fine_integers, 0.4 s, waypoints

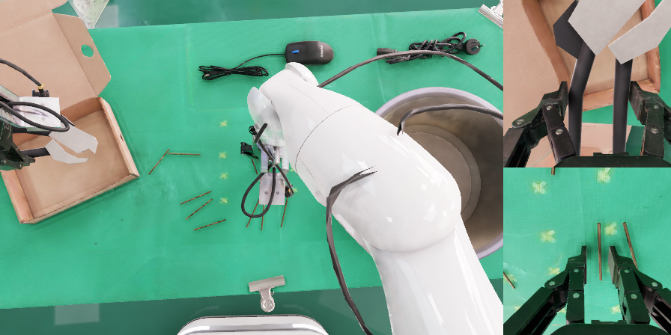R 423 -61 13, 0 0 -100, 3 100 0, 23. L 430 372 177, 2 4 -100, -99 -12 -2, 64. Camera 252 -20 953, 16 0 -99, -2 -100 0
42300,-6092,1260,485,31371,8,2316,43043,37194,17680,-23160,20549,245,6425

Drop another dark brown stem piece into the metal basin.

42277,-5922,1255,323,31356,10,0,43053,37192,17681,-23041,20736,251,2298
